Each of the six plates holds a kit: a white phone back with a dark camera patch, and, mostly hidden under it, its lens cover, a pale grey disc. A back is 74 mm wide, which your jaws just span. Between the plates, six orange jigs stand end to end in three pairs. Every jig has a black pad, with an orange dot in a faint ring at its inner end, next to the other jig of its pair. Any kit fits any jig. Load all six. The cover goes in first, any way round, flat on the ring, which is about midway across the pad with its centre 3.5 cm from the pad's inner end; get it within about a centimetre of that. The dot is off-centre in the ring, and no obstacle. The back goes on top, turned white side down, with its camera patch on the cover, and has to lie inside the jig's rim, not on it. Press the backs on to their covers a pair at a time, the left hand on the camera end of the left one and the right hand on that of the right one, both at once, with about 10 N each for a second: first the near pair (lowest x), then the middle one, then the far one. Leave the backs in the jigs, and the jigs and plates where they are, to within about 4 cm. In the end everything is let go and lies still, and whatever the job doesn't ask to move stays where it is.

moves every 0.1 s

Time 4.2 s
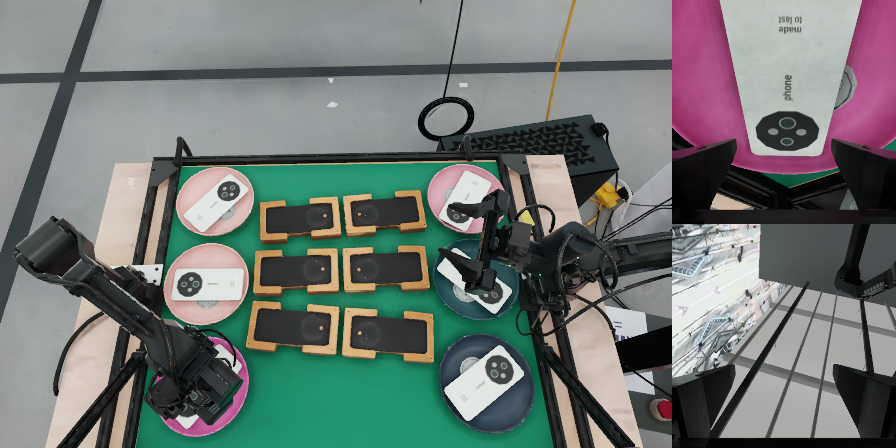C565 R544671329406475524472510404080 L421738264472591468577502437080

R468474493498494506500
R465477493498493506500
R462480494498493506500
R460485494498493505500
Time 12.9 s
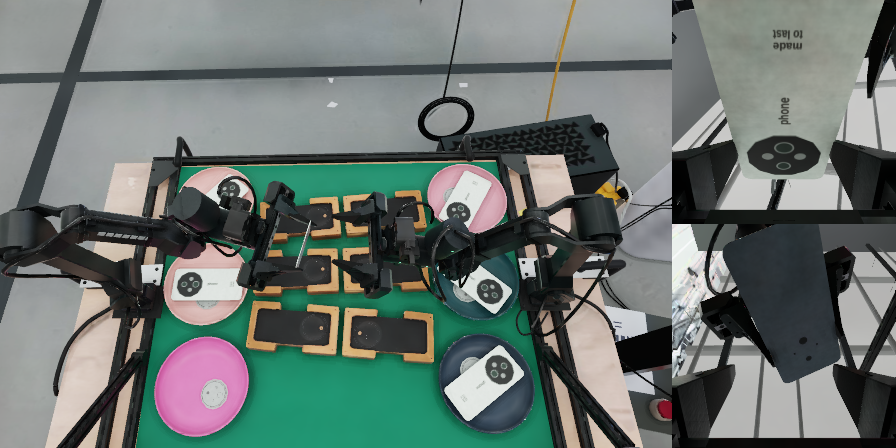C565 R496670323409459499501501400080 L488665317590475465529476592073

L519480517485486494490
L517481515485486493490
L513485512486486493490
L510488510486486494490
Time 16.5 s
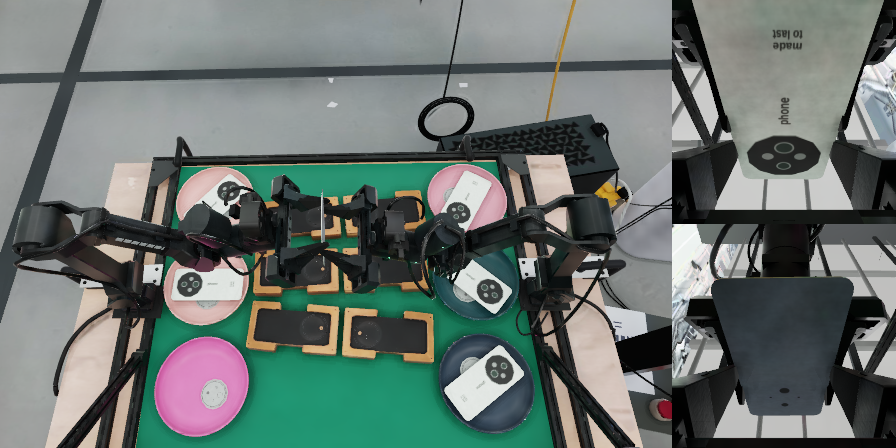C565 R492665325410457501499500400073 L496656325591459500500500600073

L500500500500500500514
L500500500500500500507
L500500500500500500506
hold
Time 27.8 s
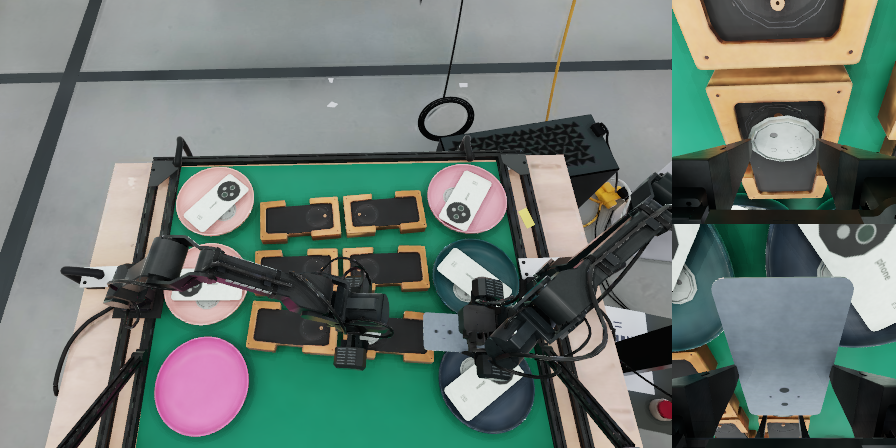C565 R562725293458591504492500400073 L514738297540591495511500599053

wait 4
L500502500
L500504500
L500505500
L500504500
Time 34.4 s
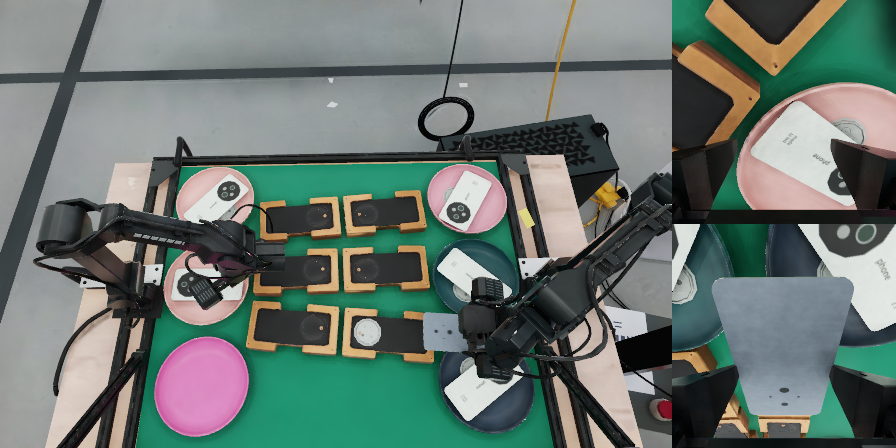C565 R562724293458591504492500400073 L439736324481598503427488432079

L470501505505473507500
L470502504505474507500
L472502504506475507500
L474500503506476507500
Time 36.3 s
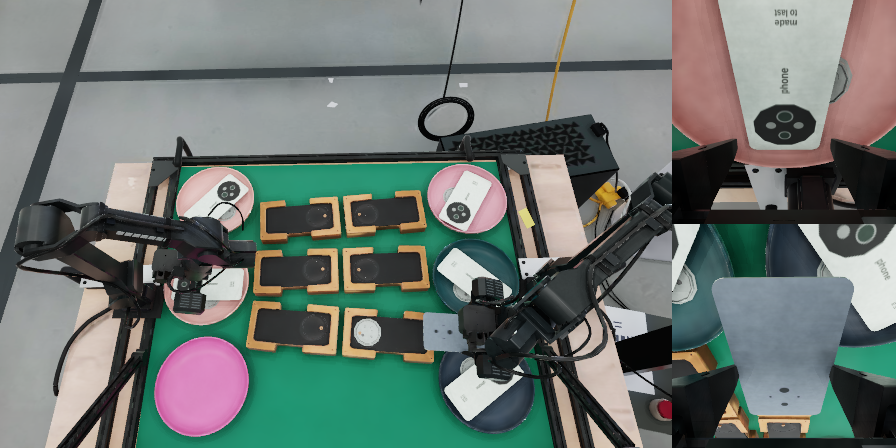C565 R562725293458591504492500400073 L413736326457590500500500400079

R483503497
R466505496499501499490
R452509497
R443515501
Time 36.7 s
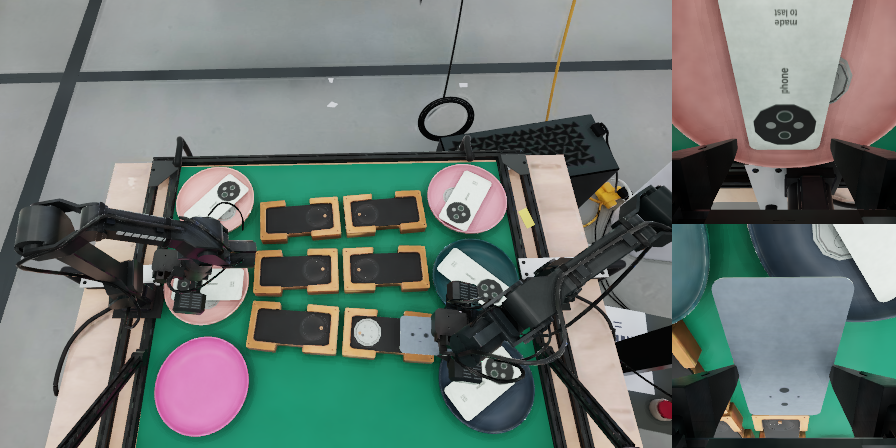C565 R548728291459591503491500400073 L413736326457590500500500400079

R440520507
R444522512500500501490
R455520513
R472514510
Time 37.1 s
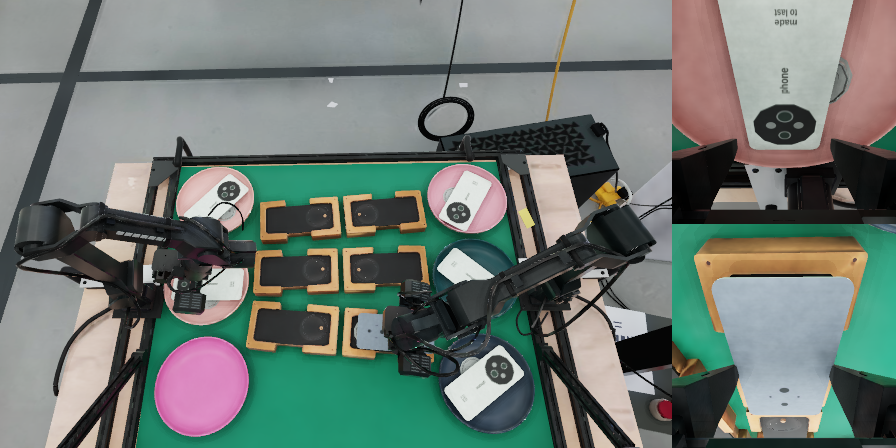C565 R528736295459591503491500400073 L413736326457590500500500400079

R488506504
R498502501
hold
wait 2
R500502499 L500502500
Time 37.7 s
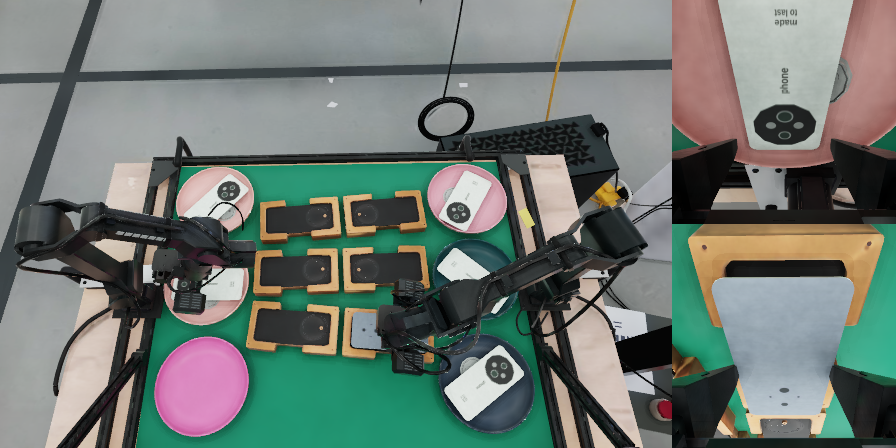C565 R526737296459591503491499400073 L413736326457590500500500400079

R500504500 L500503501
R500504500 L500504501
R500504499 L499505500
R500503499 L499505500
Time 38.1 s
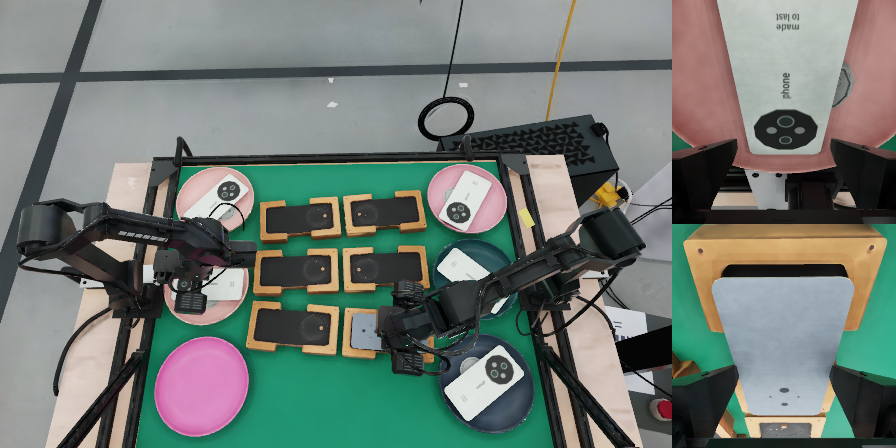C565 R526739296459591503491499400073 L413738326458591500500500400079

L499505500
R499501501 L499505500
L499504500
R500501501 L499504500
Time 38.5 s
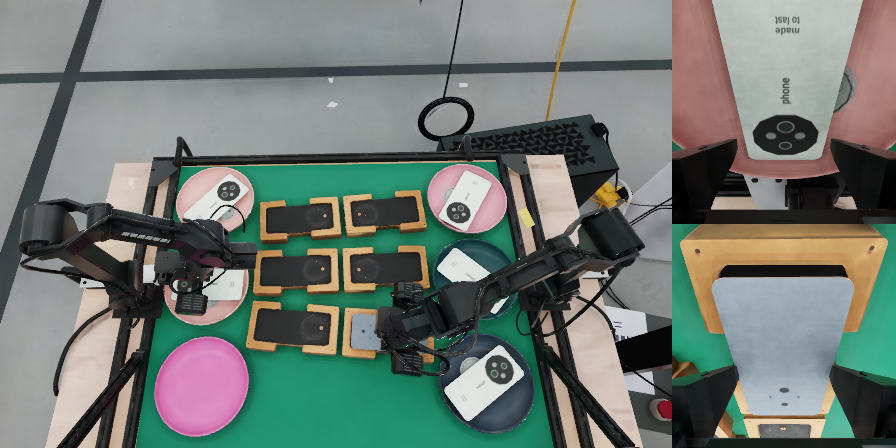C565 R526739296459591503491499400073 L413740326458591500500500400079

R500501500 L500504500
R500501500 L499505500
L500503500
R501502500 L499503500
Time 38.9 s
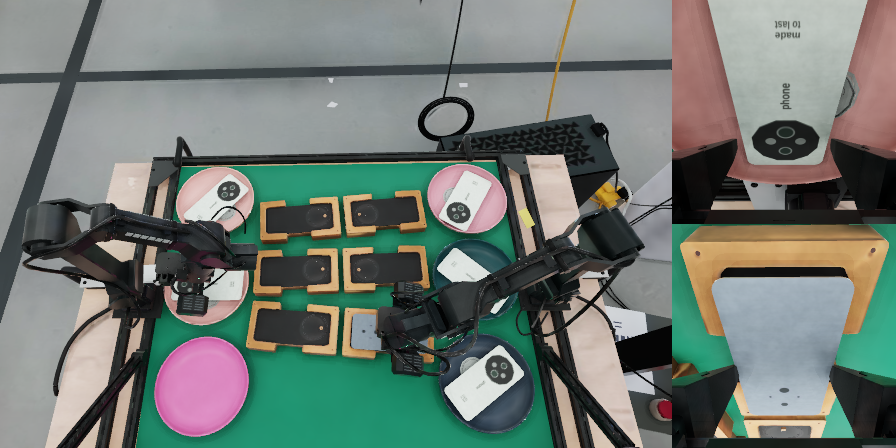C565 R526739296459591503491499400073 L413741326458591500500500400079

L499504500
R500501500 L499505500
L500504500
R500502500 L499503500
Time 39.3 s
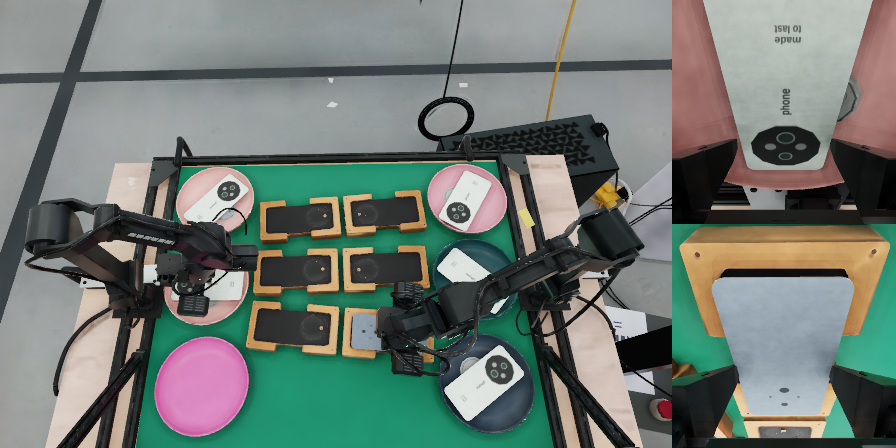C565 R526740296459591503491499400073 L413742326458591500500500400079

L499504500
L500505500
L499503500
R500501500
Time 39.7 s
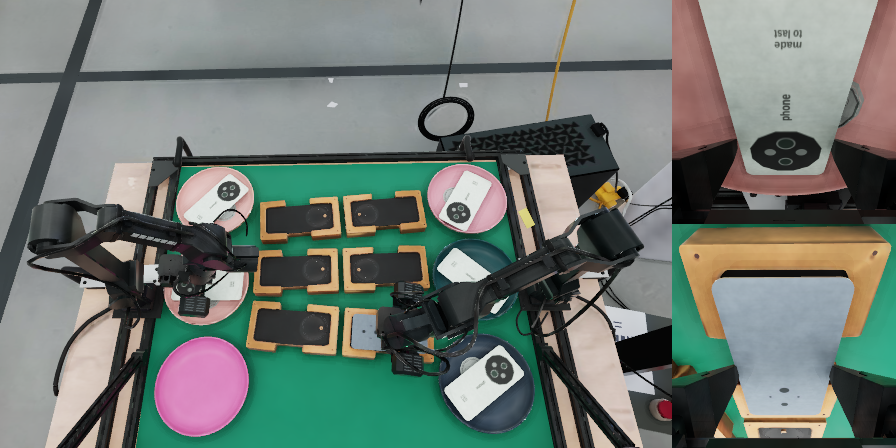C565 R526740296459591503491499400073 L413744326458591500500500400079

R500502500
R500503500
R499504500
R500505500
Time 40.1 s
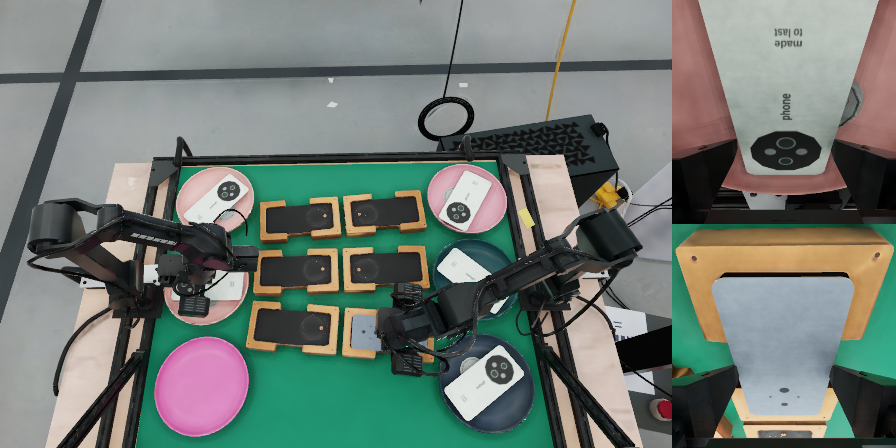C565 R526741296459591503491499400073 L413744326458591500500500400079

R500504500
R500500500
R500500500
R500500500
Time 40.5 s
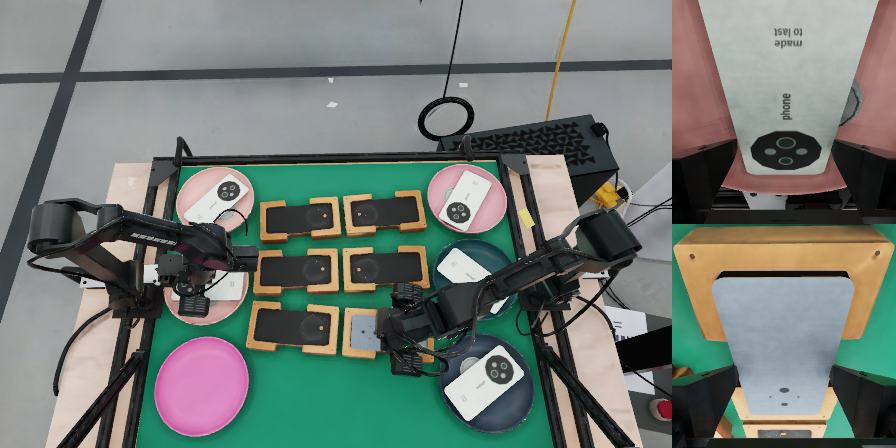C565 R526741296459591503491499400073 L413744326458591500500500400079

hold
hold
R500500500500500501514 L500500500500500500460
R500500500500500501508 L500500500500500500460
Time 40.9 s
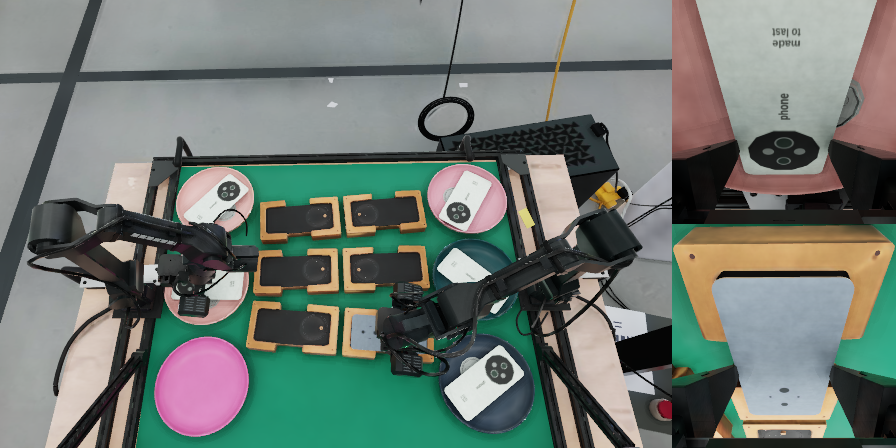C565 R526741296458591503491499400076 L413744326458591500500500400073

R500501500500500500506 L500500500500500500460
L499500500500500500460
L500500500500500500460
hold
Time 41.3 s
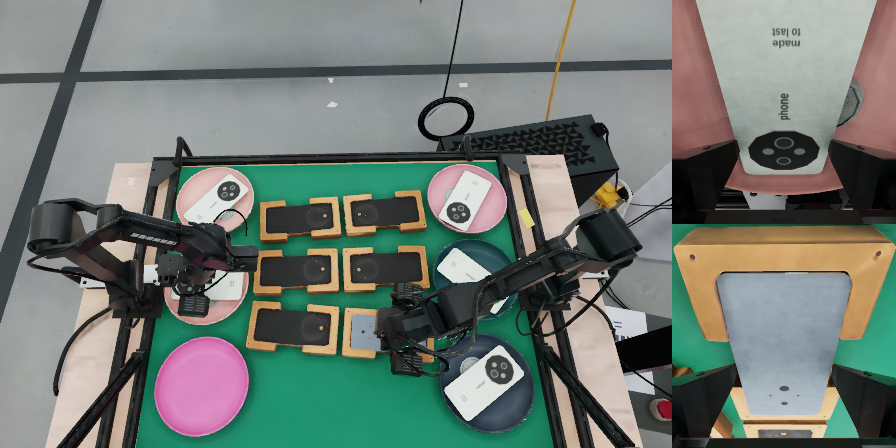C565 R526741296458591503491499400078 L413744326457591500500500400073

R500492500 L500484500502508497490
R500483500 L501469501505515494490
R498482503500500504500 L508471501506519492490
R495484505500500508500 L514480501505518492490
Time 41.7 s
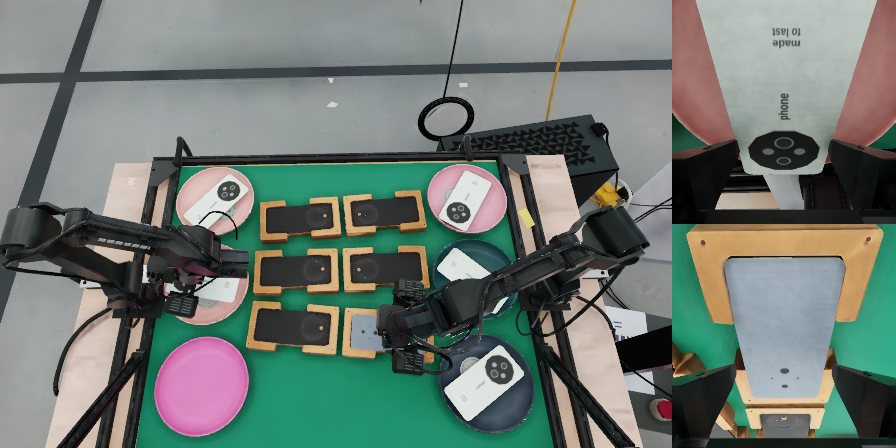C565 R525736296457590503491499400078 L413735326463592511484505401073

R494485507501500510500 L518483500505518491490
R493484507501500510500 L520482500506519491490
R493484507501500510500 L520481500506519491490
R494484507501499511500 L520481500506518491490
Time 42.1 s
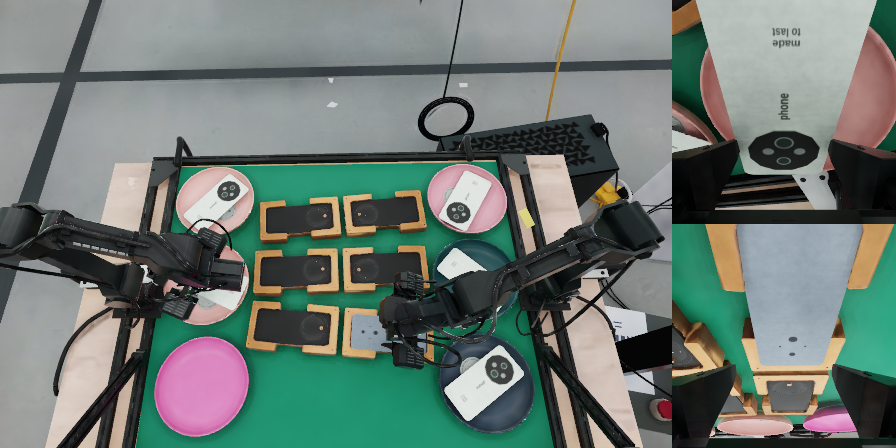C565 R522730299443582503491498400078 L422728326483595527458518411073

R494483507501499511500 L520481500506518491490
R493483508501499510500 L520481500507518491490
R493484508501500510500 L521481500507518491490
R494484507501500510500 L521481500507518491490
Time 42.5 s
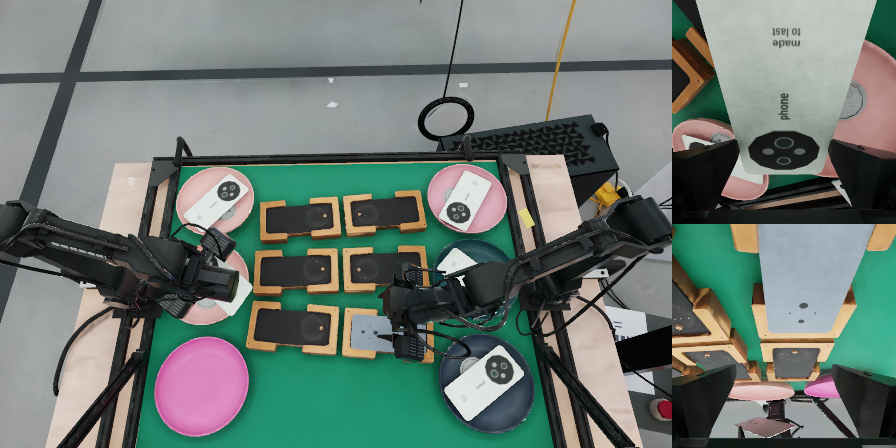C565 R519723302432573504493498400078 L430720326502592538440531427073

R494484507501500510500 L521481500507518491490
R494484507501500510500 L521480500508518491490
R494484508501500510500 L520480499509518491490
R493483508501499510500 L520480499509517491490
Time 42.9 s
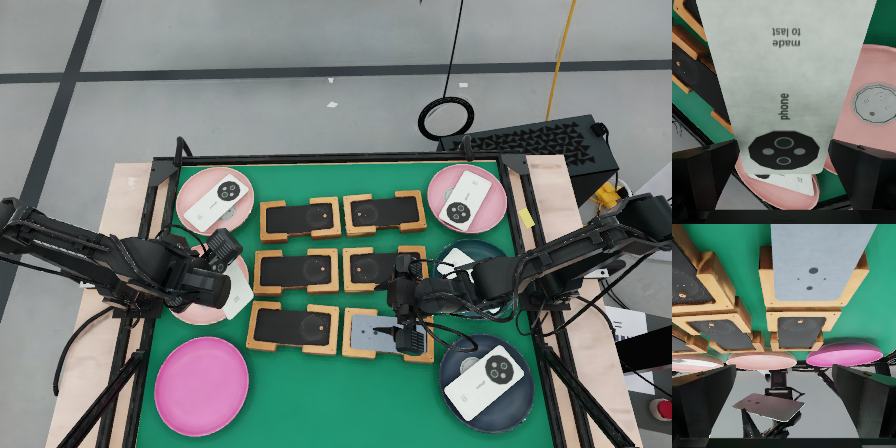C565 R517717304422563504493498400078 L438713326523586545428546448073

R493483508501499510500 L521480500509517491490
R494483507500499511500 L521480500510517492490
R494483507500500511500 L520481500511516492490
R494483507501500510500 L519481499511516492490
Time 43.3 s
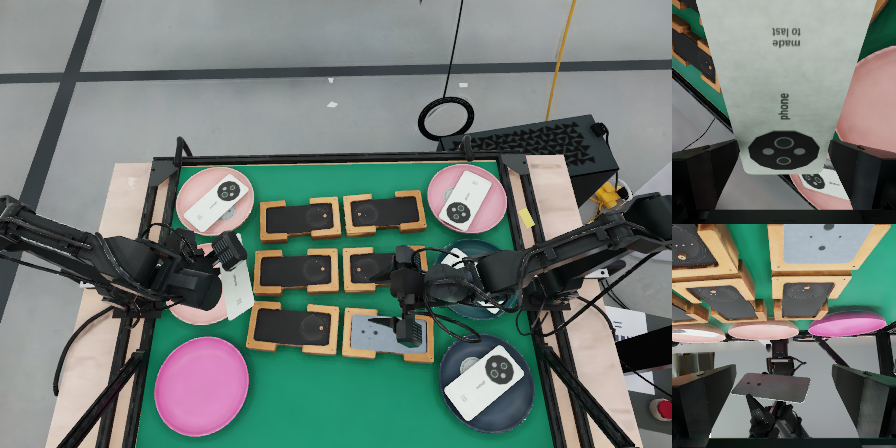C565 R514710307414551504494497400078 L446705326543576549425560473073

R494484506501500510500 L520480500511515492490
R494484507501499510500 L520480499512515492490
R494484507501499510500 L520480499513515492490
R494483507501499510500 L520481499514515492490
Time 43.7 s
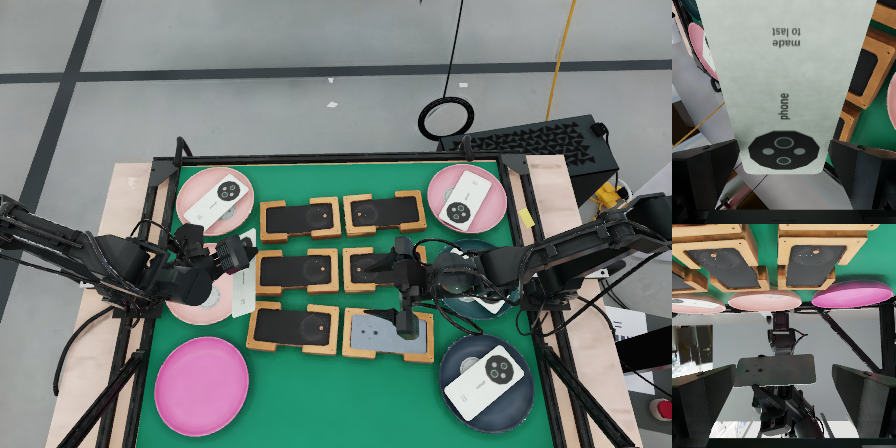C565 R511705310408540503495497400078 L453699326559564549428569497073

R494483507501500510500 L520480499515514492490
R494483507501500510500 L519481499515513493490
R494483507501500511500 L519481500515512493490
R494484507501499510500 L519480500516512493490
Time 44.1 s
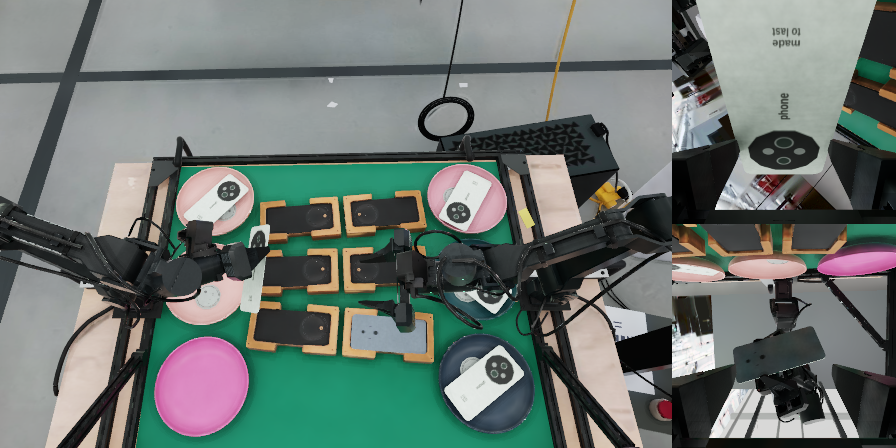C565 R508697313403524504496497400078 L463690326575545548438574528073

R494485507501499510500 L519480499516511493490
R494484507501500510500 L519480499517511493490
R494484507501500510500 L520481499517511493490
R494483507501500510500 L520481499517510493490
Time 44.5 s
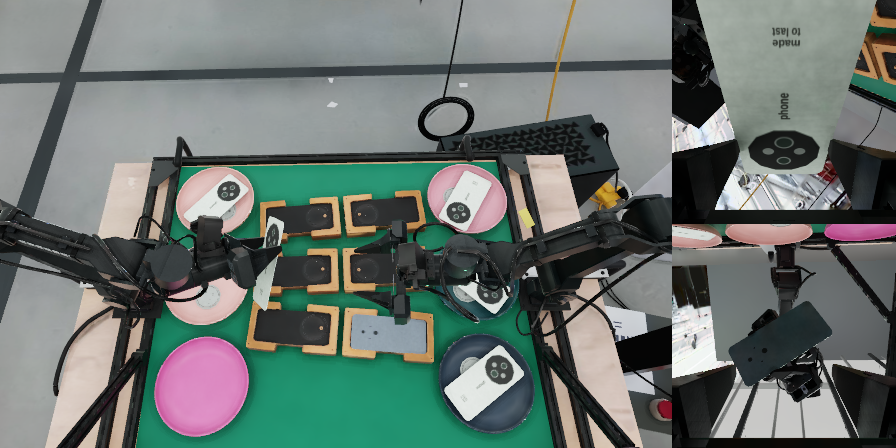C565 R506690315401511503496498400078 L471682326586527543452569554073

R494484508501499510500 L519480499517509492490
R494484507501499510500 L519481499518509492490
R494484507501500510500 L519481498518509492490
R494484506501500510500 L519480498518509492490
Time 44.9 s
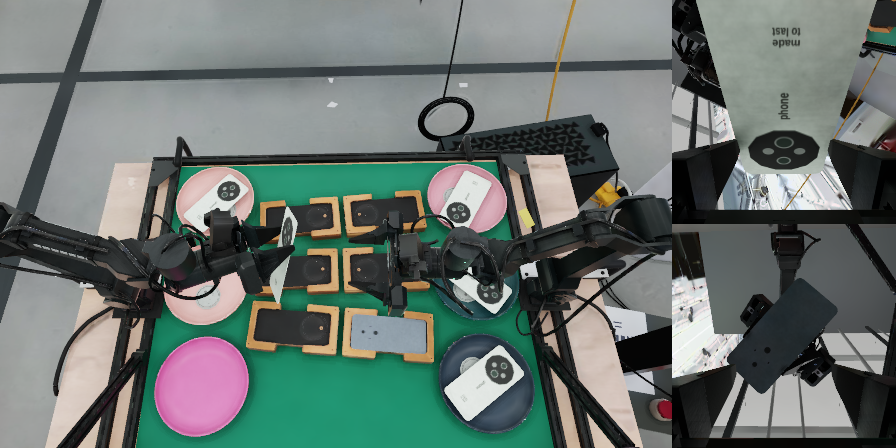C565 R503684318400497503497498400078 L478675326593507536466557575073

R494483507501500511500 L519480498517508491490
R494483507501499511500 L519480498517507491490
R494483507501499510500 L519481498518507490490
R494483507501499510500 L519480499518507490490
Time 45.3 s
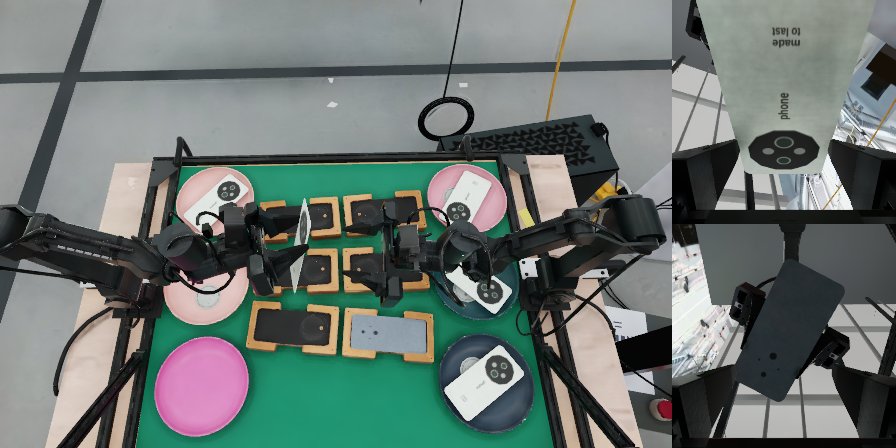C565 R501677321402482502498499400079 L486667325596488526481540589073

R494484507500500510500 L518480499518506490490
R495485507500500510500 L517481498518506490490
R496486506501500510500 L516484498518506490490
R496487506501500510500 L514484498517506489490
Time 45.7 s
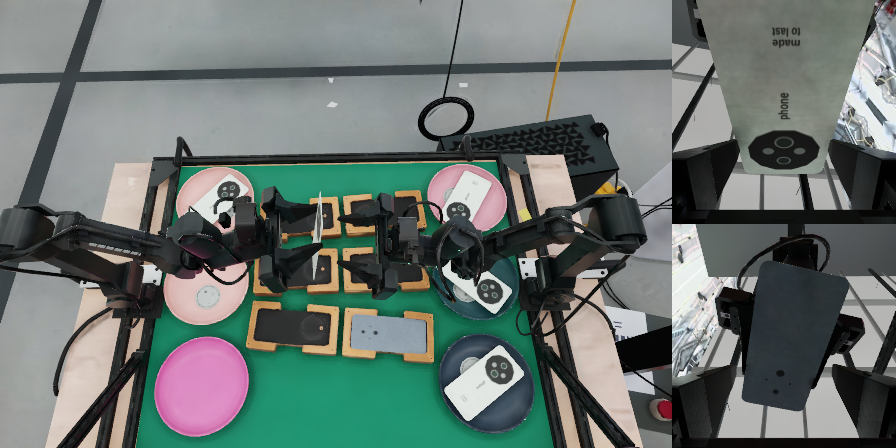C565 R499672323405470502499499400079 L493661325595473514492522597073

R496490504501500511500 L510487498517505489490
R497492503501499510500 L508490498518505489490
R499495501501499506500 L504494499511503493490
L501498500504501498490
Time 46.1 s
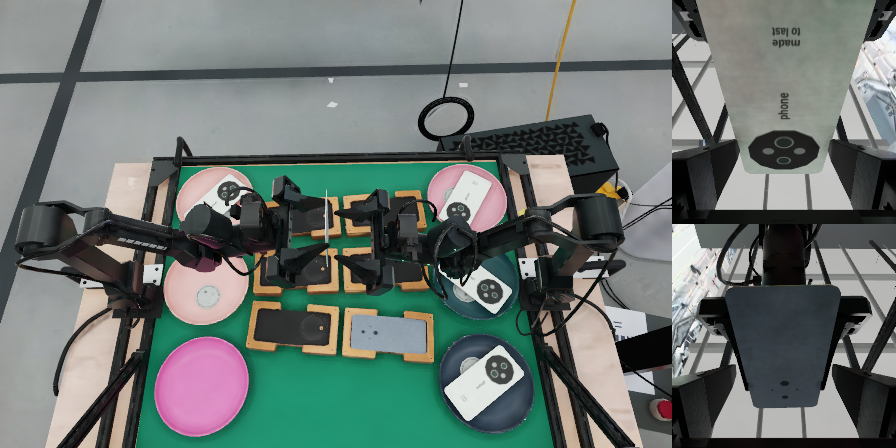C565 R498669325409458500500500400079 L496657325591459499501500600073

hold
hold
hold
R497496501500501502500
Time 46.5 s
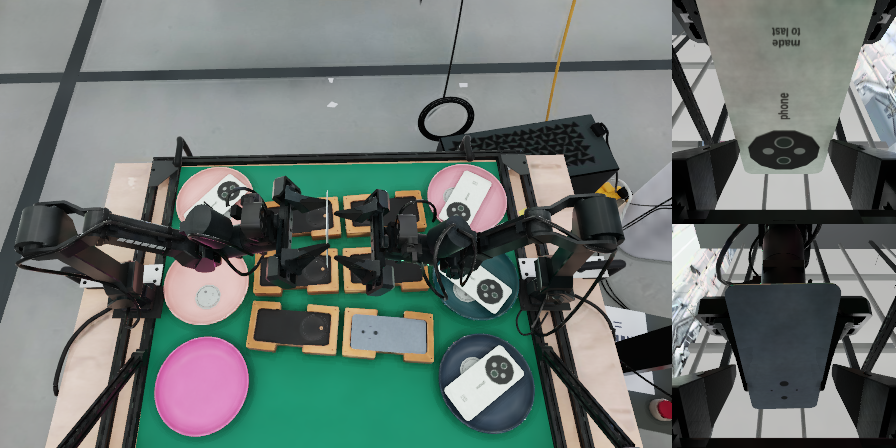C565 R497669325409458500500500400079 L496658325592460500501500600073

R495493500500502503500
R494493500
R494494501
R493494501
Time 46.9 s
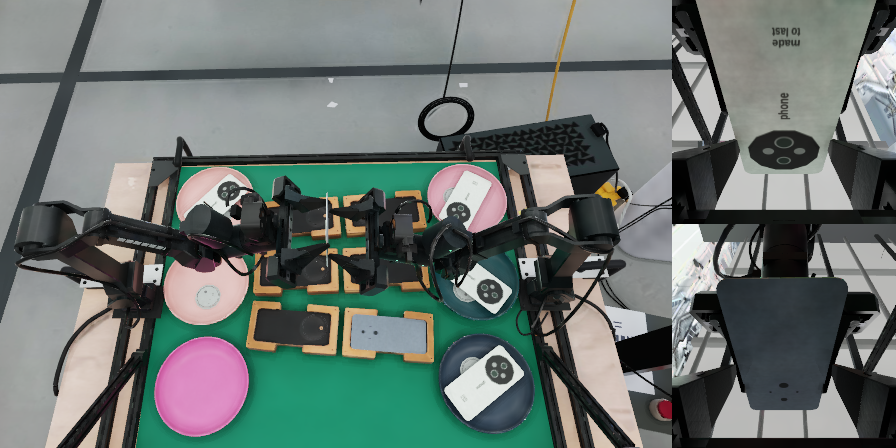C565 R495666325410456502498500400079 L496657325592460500501500600073

R493494501
R496497500
hold
R500500500500500500460
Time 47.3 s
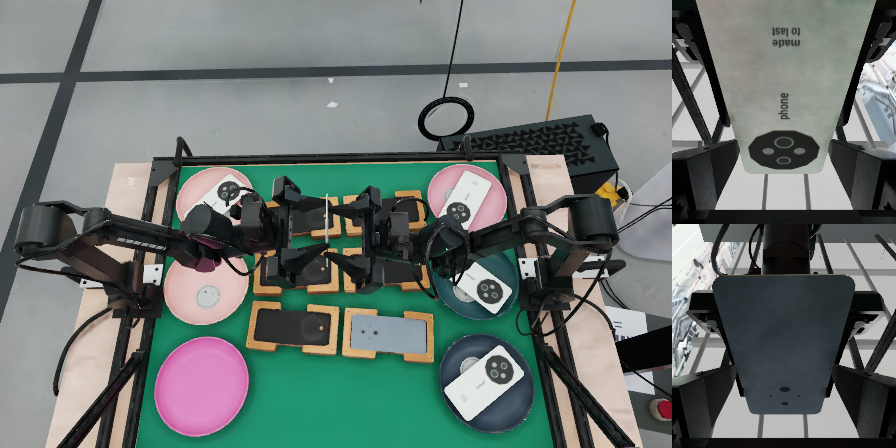C565 R493665325410456502498500400076 L496657325592460500501500600073

R500501500500500500460
R500500500500500500460
R500500500500500500460
R500501500500500500460
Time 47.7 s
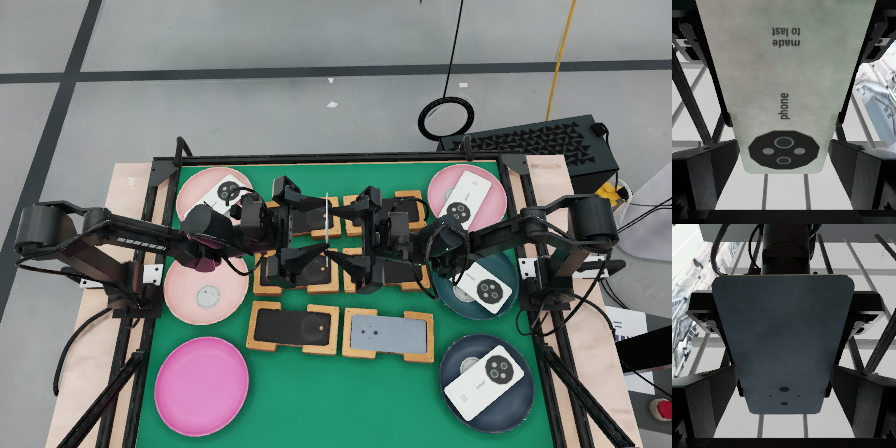C565 R493665325410456502498500400073 L496657325592460500500500600073

hold
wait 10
L501500500500500500514
L500500500500500500507
L500500500500500500506
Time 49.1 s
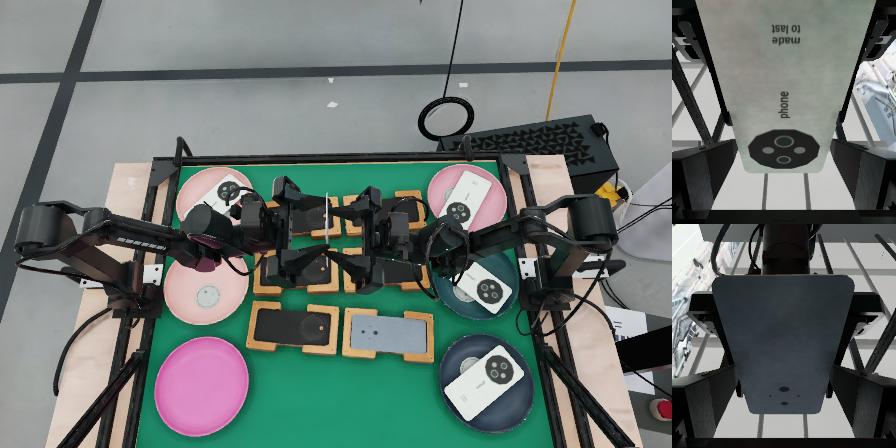C565 R493665325410456502498500400073 L496657325591460500500500600078

hold
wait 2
R506496500 L495496500
R511493500 L489494500
R514491500 L486493500500500508500
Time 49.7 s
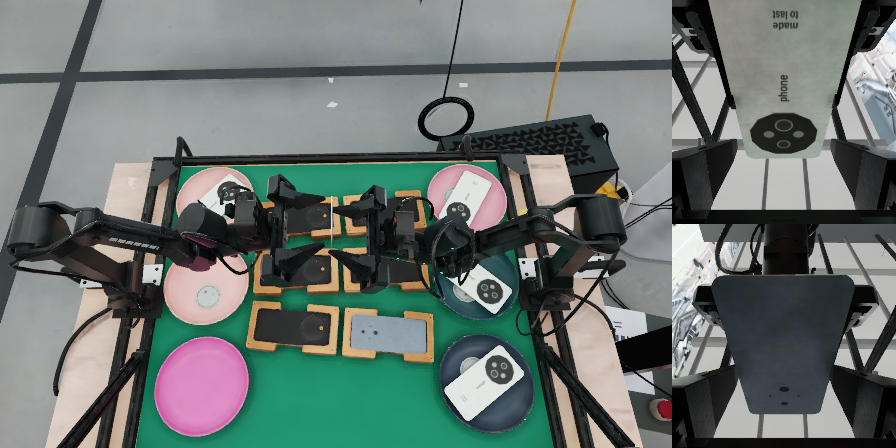C565 R496664325410456502498500400073 L493655325592460500500500600079

R515491500 L486494500500500517500
R515491500500500492490 L486495500499500522500
R514492500499500483490 L485493500499499522500
R514493501499499479490 L486493500500499521500
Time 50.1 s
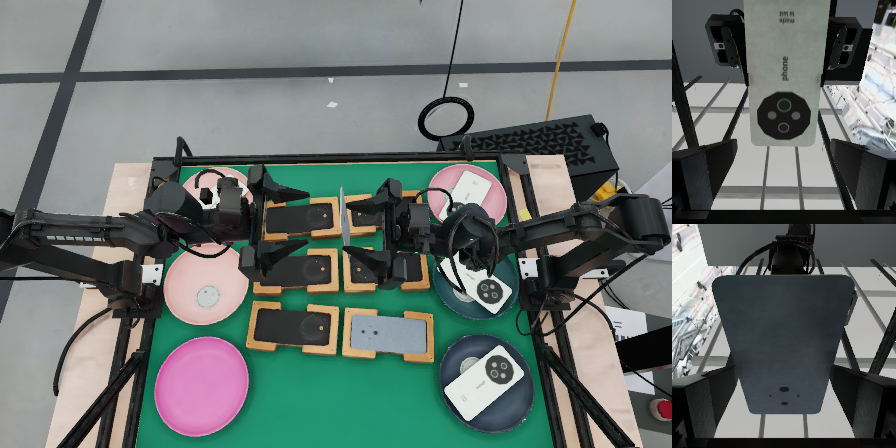C565 R502660325405470502498500400073 L488652325599488501499502600079

R514493501500499479490 L486493500500499521500
R513492501500499479490 L486494500500500521486
R513493501500500479490 L486494500500500521486
R512494502499500479490 L488495501500499521491
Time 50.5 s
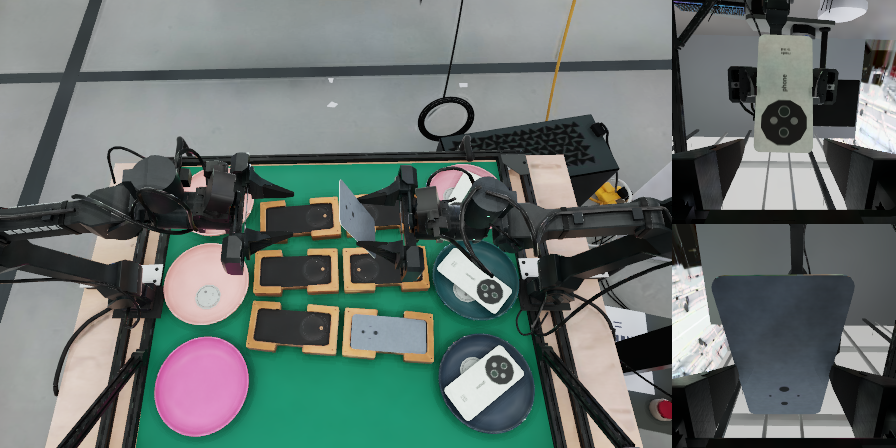C565 R507658325400499501499500400073 L482650325599517502498503600066

R512494502499500479490 L488495500500499521500
R510495502499499479490 L490497501500499522500
R509495501500499479490 L492498500500499522500
R505497500500500488490 L495499500500500513500
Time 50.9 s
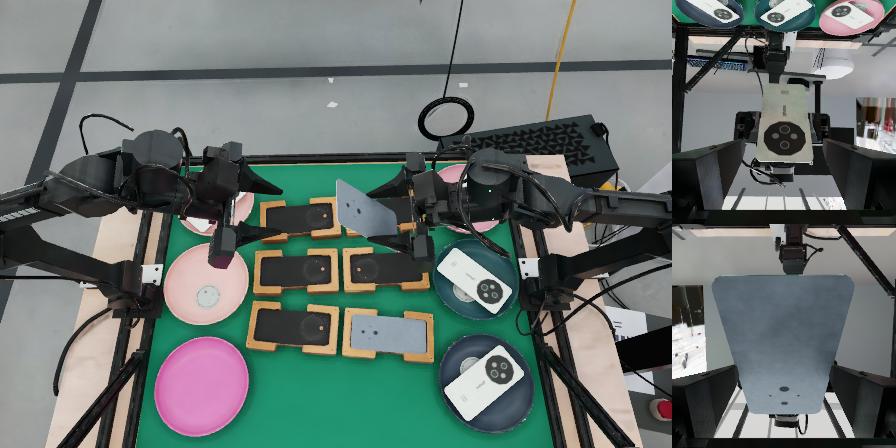C565 R511656326404527500500500400073 L478648325590544503496502600065

R502499500500500496490 L498500500500500504500
hold
hold
hold
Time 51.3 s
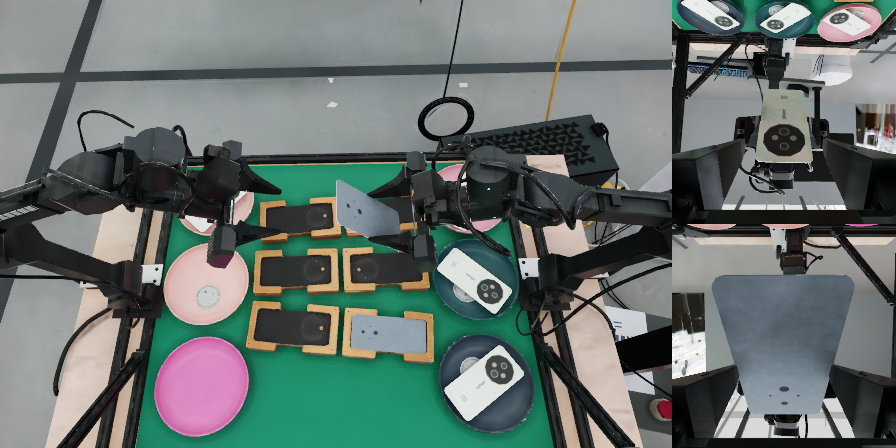C565 R511656326404528500500500400073 L477648325589545503496502600065

hold
L500503500501501501500
L500509500503502503500
L499519500505503506500
L498529500508505508500
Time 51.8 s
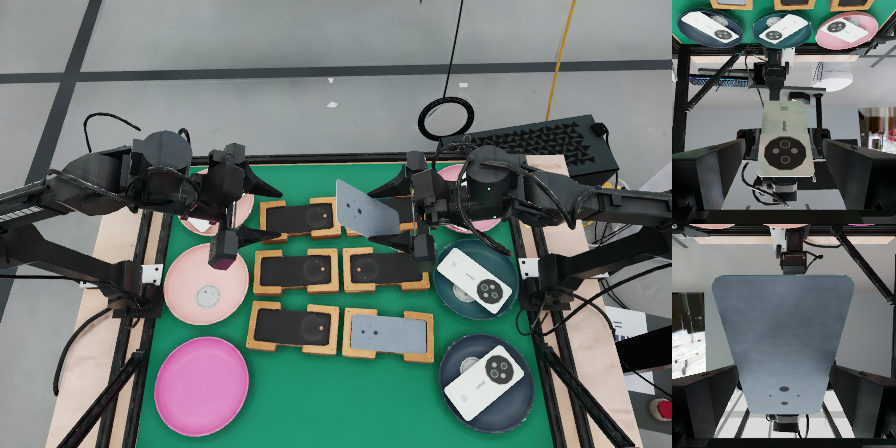C565 R511656326404528500500500400073 L477651325587548503498499600065

L497538501511507510500
L494545501513510512500
L490550500514512514500
L486556500514513515500
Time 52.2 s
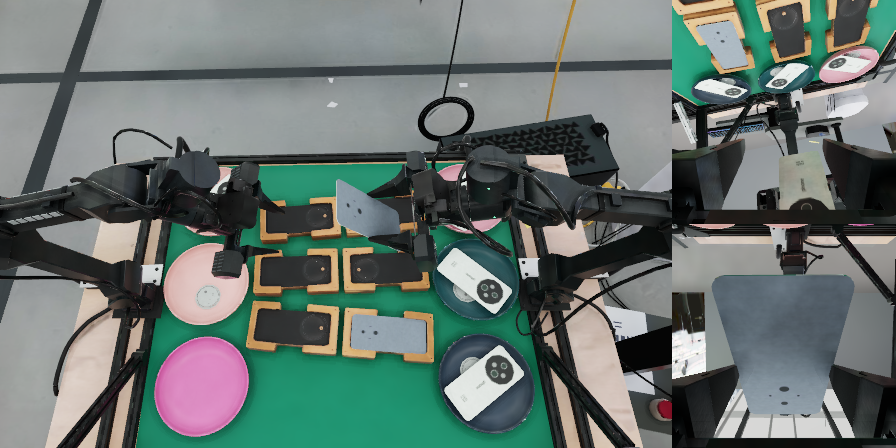C565 R511656326404528500500500400073 L474672325576565501515481597065

L482560500514515516500
L478562499514517517500
L473563498514519518500
L469563497513521518500
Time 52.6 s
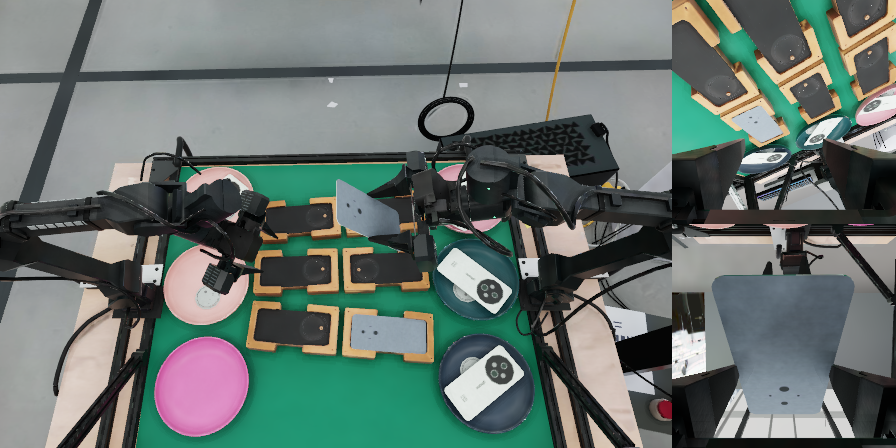C565 R511656326404528500500500400073 L464696325558581497544472585065

L465561497511522518500
L461559496509523517500
L458555495507523517500
L457551494506523516500
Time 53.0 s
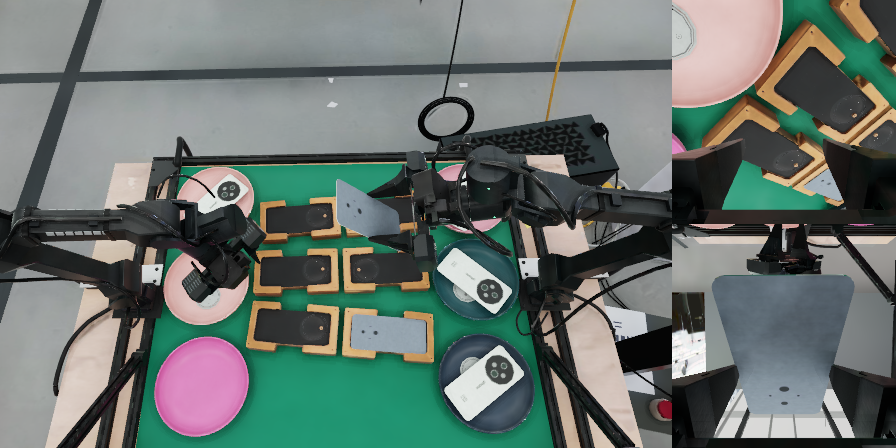C565 R511656326404528500500500400073 L448719323535593492574478563065

L457546494504522515500
L457541493502521513500
L459535493500519512500
L463529493500517511500
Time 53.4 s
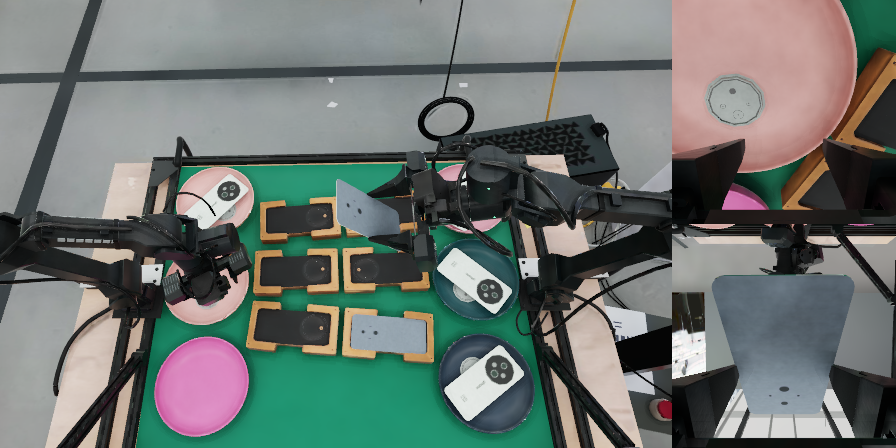C565 R511656326404528500500500400073 L433733320517598487590490542065

L468523494499515508500
L473518495499512506500
L480513496499509505500
L489507497499506503500
